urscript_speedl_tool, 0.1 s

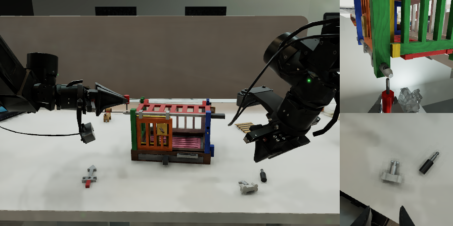R 176 246 476, -22 89 40, 87 0 48, 30. L -112 184 643, 94 13 30, -31 -1 95, 11. Camera 343, 0 32 95, 100 0 0

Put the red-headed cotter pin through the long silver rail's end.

speedl(in_tool([0.000, 0.000, 0.000, 0.00, 0.00, 0.00]), a=5) # right
rq_move(170) # right
speedl(in_tool([0.009, 0.003, -0.008, 0.00, 0.00, 0.00]), a=5) # left
rq_move(255) # left
